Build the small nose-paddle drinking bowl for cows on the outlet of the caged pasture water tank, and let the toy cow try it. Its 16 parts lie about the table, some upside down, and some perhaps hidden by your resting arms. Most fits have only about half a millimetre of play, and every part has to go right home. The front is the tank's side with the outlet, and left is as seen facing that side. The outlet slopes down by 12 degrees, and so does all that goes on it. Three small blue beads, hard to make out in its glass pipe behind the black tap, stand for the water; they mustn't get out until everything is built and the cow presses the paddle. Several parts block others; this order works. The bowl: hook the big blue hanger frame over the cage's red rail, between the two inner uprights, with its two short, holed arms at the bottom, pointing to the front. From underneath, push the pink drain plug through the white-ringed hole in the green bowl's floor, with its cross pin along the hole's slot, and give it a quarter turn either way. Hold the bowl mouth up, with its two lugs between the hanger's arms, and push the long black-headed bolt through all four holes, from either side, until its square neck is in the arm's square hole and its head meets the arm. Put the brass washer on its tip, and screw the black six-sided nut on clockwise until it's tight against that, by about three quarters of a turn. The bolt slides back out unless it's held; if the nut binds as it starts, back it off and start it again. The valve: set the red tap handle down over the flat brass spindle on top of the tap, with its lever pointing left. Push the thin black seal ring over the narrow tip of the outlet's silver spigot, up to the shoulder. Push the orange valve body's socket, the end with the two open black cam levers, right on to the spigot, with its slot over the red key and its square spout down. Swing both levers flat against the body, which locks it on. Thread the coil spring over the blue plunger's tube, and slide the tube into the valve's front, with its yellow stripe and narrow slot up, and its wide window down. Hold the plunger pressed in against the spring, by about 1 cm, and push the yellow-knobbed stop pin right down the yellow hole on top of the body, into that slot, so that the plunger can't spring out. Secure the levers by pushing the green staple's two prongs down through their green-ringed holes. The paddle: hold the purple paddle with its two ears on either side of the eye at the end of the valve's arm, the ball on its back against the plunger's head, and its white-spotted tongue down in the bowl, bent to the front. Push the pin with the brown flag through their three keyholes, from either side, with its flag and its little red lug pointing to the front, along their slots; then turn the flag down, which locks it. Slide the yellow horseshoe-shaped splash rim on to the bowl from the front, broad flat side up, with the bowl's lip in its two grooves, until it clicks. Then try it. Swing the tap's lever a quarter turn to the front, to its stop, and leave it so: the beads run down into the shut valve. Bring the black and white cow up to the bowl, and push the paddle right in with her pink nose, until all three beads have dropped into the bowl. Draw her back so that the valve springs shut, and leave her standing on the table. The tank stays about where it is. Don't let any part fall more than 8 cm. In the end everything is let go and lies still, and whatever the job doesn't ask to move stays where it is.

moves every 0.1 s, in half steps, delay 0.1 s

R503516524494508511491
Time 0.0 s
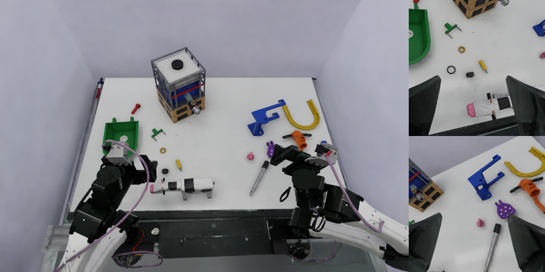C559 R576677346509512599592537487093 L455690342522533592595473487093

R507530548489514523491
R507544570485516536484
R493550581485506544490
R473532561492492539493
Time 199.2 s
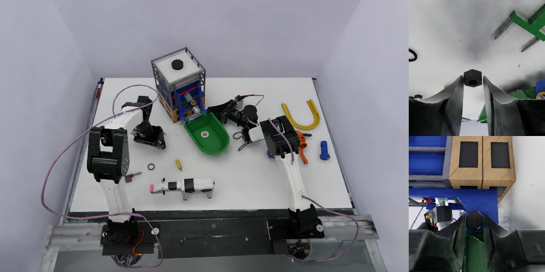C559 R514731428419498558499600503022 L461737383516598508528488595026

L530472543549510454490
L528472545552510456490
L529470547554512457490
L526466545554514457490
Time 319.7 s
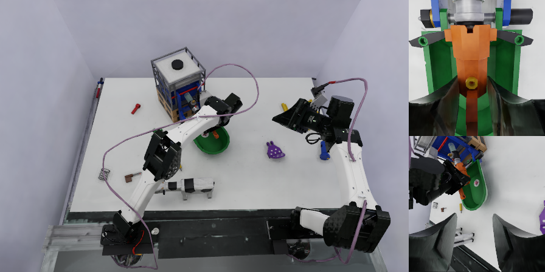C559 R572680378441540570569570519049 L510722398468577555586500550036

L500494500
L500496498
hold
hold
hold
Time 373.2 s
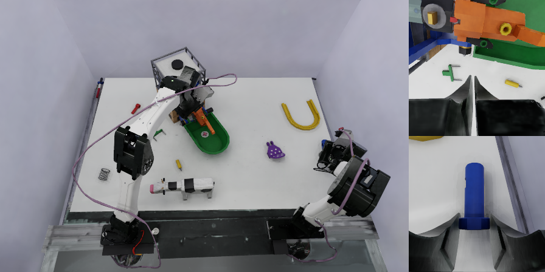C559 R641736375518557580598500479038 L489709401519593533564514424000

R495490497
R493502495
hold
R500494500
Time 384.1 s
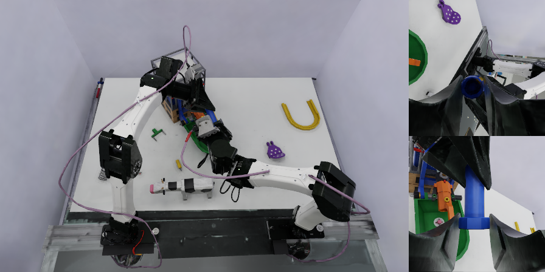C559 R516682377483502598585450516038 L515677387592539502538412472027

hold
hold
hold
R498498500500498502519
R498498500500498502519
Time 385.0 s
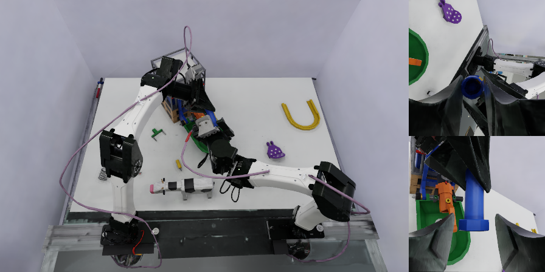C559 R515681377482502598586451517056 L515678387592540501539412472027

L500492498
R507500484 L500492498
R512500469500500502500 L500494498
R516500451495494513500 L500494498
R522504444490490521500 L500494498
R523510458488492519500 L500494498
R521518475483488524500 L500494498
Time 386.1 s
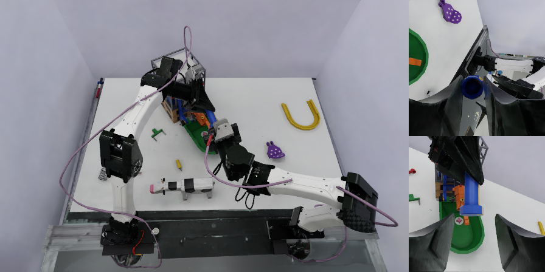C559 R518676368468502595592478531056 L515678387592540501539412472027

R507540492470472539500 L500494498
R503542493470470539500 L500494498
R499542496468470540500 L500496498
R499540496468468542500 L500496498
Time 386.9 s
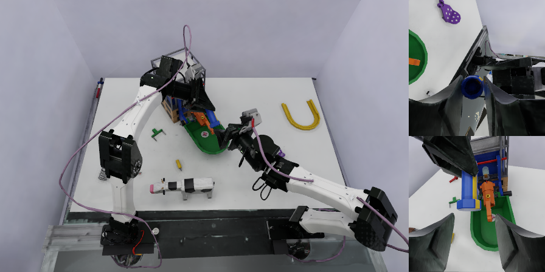C559 R522680370445504583581526552056 L515677386592539502538412471027

R492516492474466549500 L500504500
R490510490474466551500 L500504500
R490510492475468553500
R488512492475468553500
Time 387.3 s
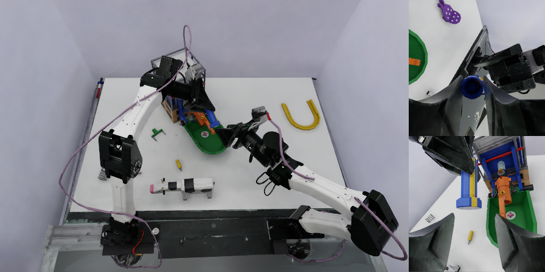C559 R523680370435498576565550557056 L515677386592539502538412472027

R489516494474468551500
R491516496474468551500
R495508495477468552500
R494502493484474538500
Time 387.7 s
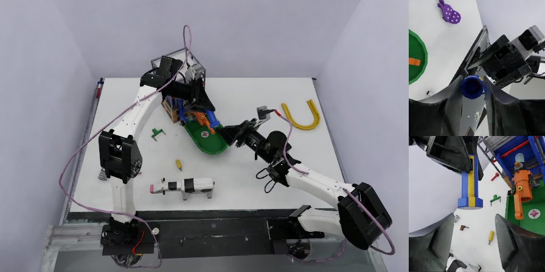C559 R522682371427491568544569557056 L515677386592539502538412472027

R495498489489482525500
R497494486497488515500
R502502491498494509500
R503510497
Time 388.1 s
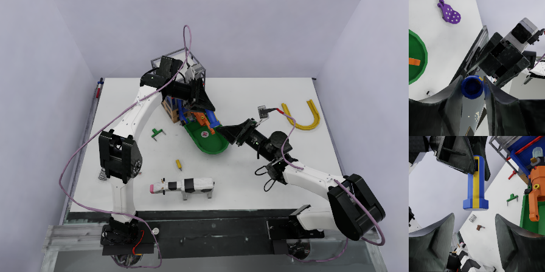C559 R521680370423484562532575558056 L515677386592539502538412472027

R506520501
R505522503494502499500
R503518503
R503510503
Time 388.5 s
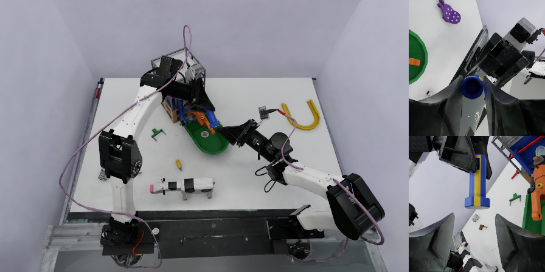C559 R521682370423485562531576557056 L515677386592539502538412472027

R501504504
hold
hold
hold
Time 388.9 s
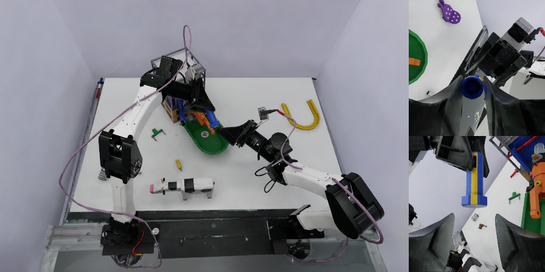C559 R521682370423485562531576557056 L515677386592539502538412472027

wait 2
R492496508501502496500
R483494514503504495500
R477492517505504493500
R474486520505504495500
R475482516505502495500
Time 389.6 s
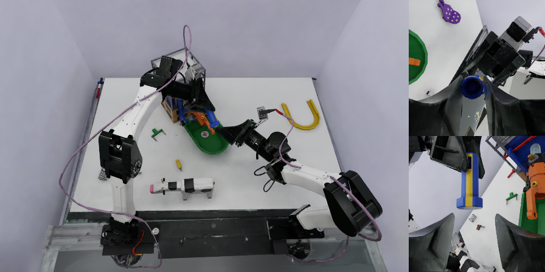C559 R520683372424486564533576556056 L515677386592539502538412472027

R477482515
R479484515
R477486515
R476486513
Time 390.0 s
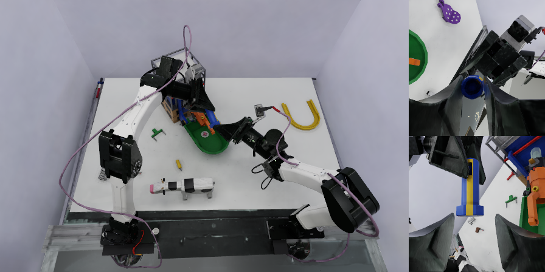C559 R518682374424487564534576556056 L515677386592539502538412472027

R479486509
R483486506
R486486503
R486486503
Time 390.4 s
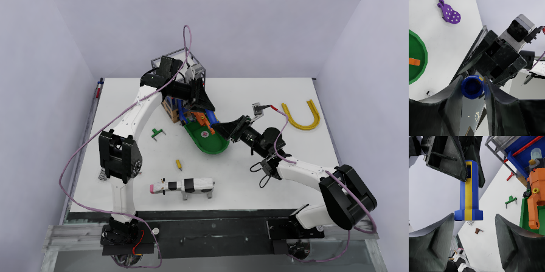C559 R517682375424487564534576556056 L515677386592539502538412472027

R488486501
R488486501
R490488500
R494494501
hold
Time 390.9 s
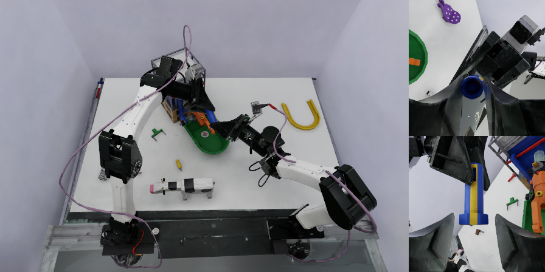C559 R516681375424486564534574557056 L515677386592539502538412472027

hold
hold
R500498500500500502460
R500498500500500502460
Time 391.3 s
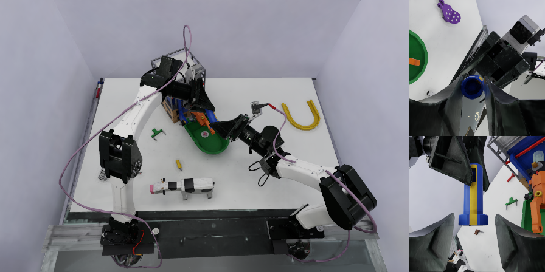C559 R516681375424487564535574557045 L515677386592539502538412472027

R500498500500500502460
R500498500500500502463
R500498500500500502462
R500500500500500502462
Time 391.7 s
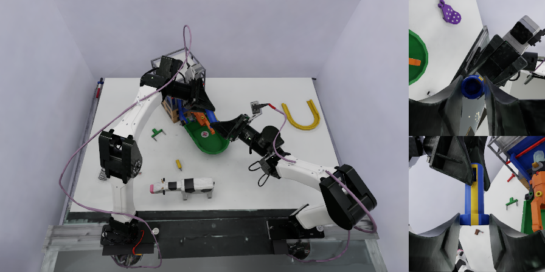C559 R516681375424487564535574557038 L515677387592539502538412471027

hold
hold
hold
hold
hold
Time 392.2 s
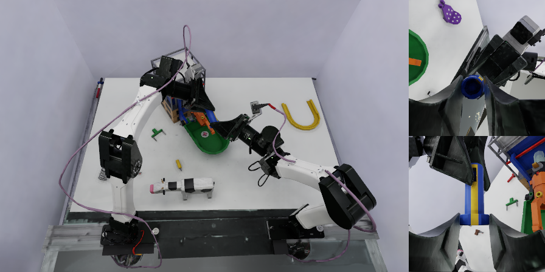C559 R516681375424486564535574557038 L514677387592540502538412471027

L502500500500500500514
L502500500500500500514
L500500500500500500513
hold
hold
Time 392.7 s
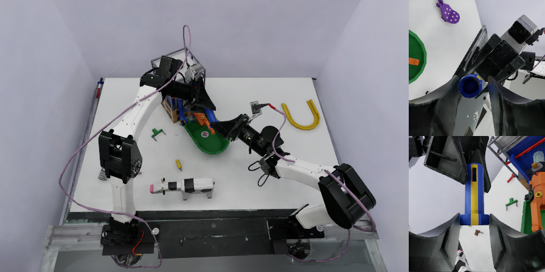C559 R516681375424486564535574557038 L515676386592539502538412472039

L500504502
L498504502
L488498503
L476496503
L464488502
L457482501
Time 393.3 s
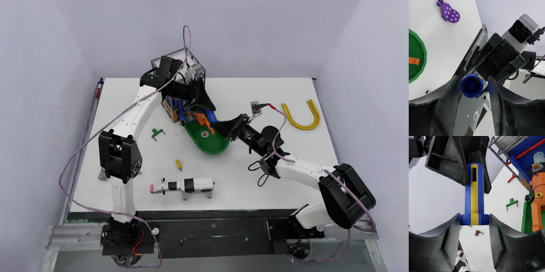C559 R516681375424486564535574557038 L513677386592540501538412473039

L457476501
L465478500
L472484496
L476486495
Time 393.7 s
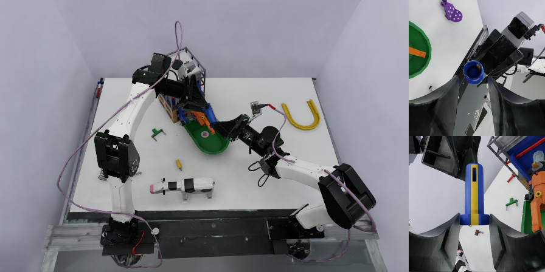C559 R516681375424486564535574557038 L508674387592540503539412472039

L479488497
L479490498
L479490498
L481490498
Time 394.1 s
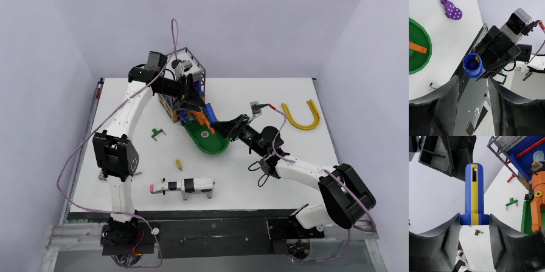C559 R516681375424486564535574557038 L505673387592540502539412472039

L485492499
L492492500
L494494499
L496496501
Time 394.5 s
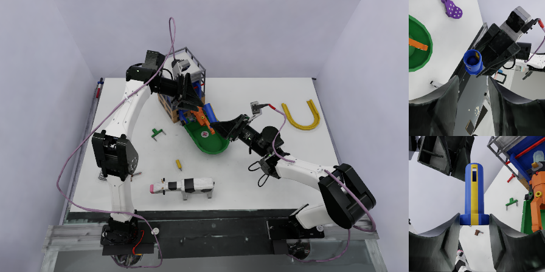C559 R516681375424486564535574557038 L504672386592540502539412472039

L496496501
L496494501
L496496501
L496496501
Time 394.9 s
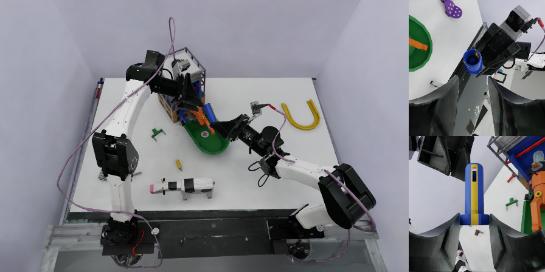C559 R516681375424486564535574557038 L503672387592540502538412471039

hold
hold
hold
hold
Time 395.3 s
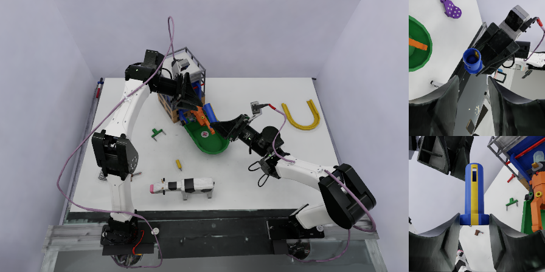C559 R516681375424486564535574557038 L503672387592539502538412471039

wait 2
L474514492500494508500
L449526483502490516500
L425538476501486522500
L411538469505484530505
L410532463510484535505
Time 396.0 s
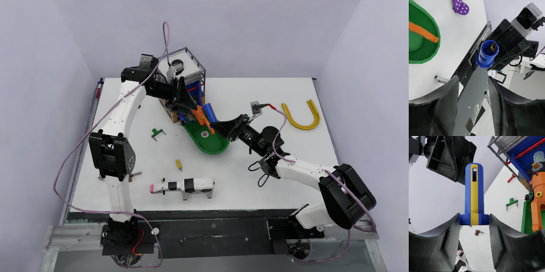C559 R516681375424486564535574557038 L495678386589545505544414476041

L411534460510484537500
L412544462507484539500
L410550465503484540500
L409554469503486542500
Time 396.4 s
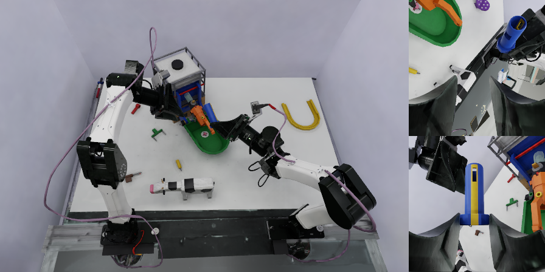C559 R516681375424486564535574557038 L482682381582556512558421478044

L409558467501486543505
L408556465499488543505
L408556463499488543500
L406554464500490545500
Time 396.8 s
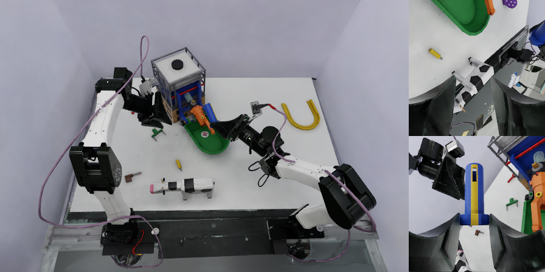C559 R516681375424486564535574557038 L470690378571569517571431483048

L405556462498490546500
L403554462498492546500
L430540469498494535500
L428540469498496535505
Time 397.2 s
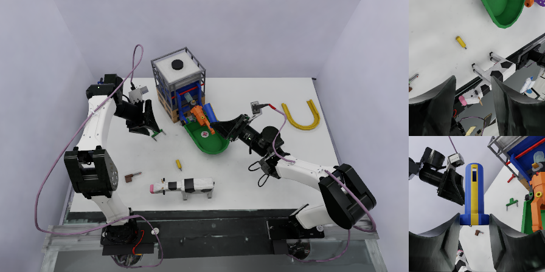C559 R516681375424486564535574557038 L458698375558580518582444488048

L425542465496496538505
L412548462495496540500
L429536467495496534500
L428536469496498536500
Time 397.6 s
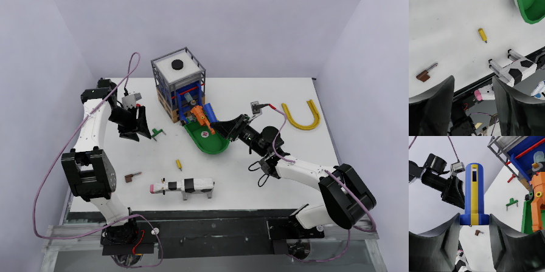C559 R516681375424486564535574557038 L448704372547587517588454491053

L425540465494498536500
L410546463493498541500
L426534471495498534500
L425534474496500536500
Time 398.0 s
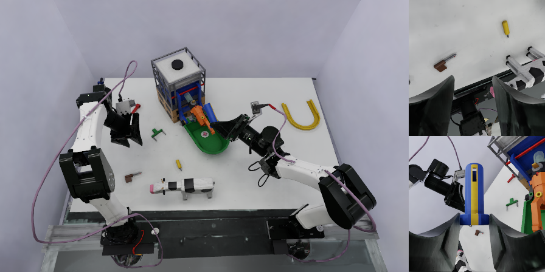C559 R516681375424486564535574557038 L439710368536592513593465493053

L423536474494502538500
L409546467491502541500
L425536474493500534500
L422538472491502535500
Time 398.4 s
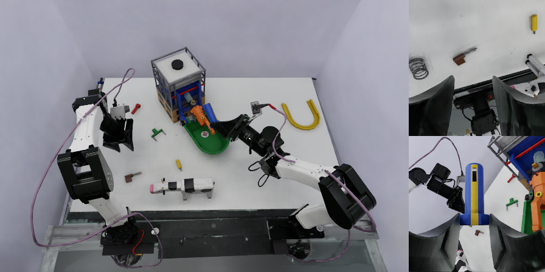C559 R516681375424486564535574557038 L430715365525596510597476494053

L420542473490504537500
L409550467484504540500
L424540472487502534500
L425544474485502534500
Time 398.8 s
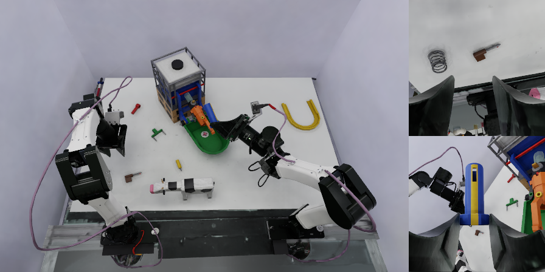C559 R516681375424486564535574557038 L420719363513599506599488493053

L426544473485504532500
L426548469483504533500
L430544470482504531500
L443534476486504528500
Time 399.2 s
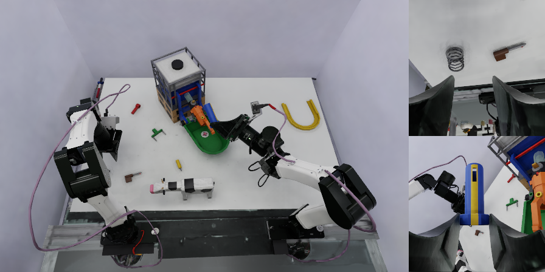C559 R516681375424486564535574557038 L412725360504600500600496492053

L457530481489502523500
L467530483492502518500
L473532481493500514500
L476532483492500512500
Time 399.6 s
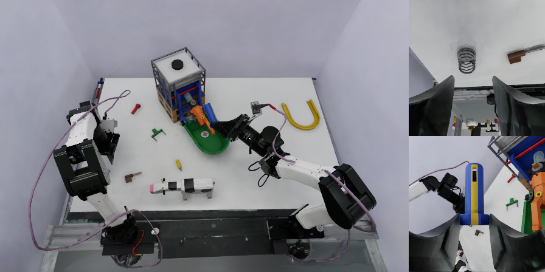C559 R516681375424486564535574557038 L409728360499600499600501490053

L478530484492500512500
L478528484492500512500
L480528482492498512500
L482524482492498512500
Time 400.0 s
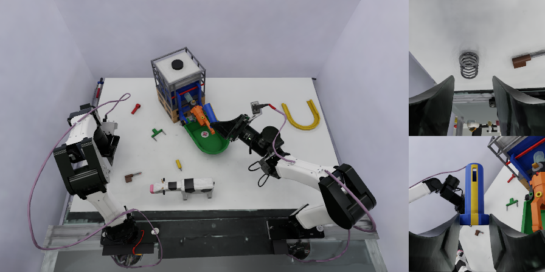C559 R516681375424486564535574557038 L408731360498600498599501490053

L482518484492498512500
L484512483492498512500
L486510483494498510500
L487508480494498510500
